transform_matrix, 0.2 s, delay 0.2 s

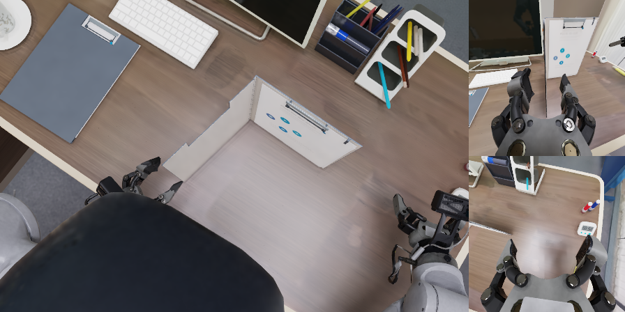R 454 -336 198, 77 23 -60, 26 -96 -3, 121. L 212 148 236, 97 -23 1, -23 -97 1, 54. Camera 207 -16 1041, 13 9 -99, 54 -84 0
right matrix: 0.581 0.265 0.770 0.454 0.138 -0.964 0.227 -0.336 0.802 -0.026 -0.596 0.198; gripper: 0.121
left matrix: -0.013 -0.235 0.972 0.212 0.008 -0.972 -0.235 0.148 1.000 0.005 0.014 0.236; gripper: 0.054

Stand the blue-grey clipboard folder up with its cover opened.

left matrix: -0.009 -0.234 0.972 0.189 0.007 -0.972 -0.234 0.154 1.000 0.005 0.010 0.244
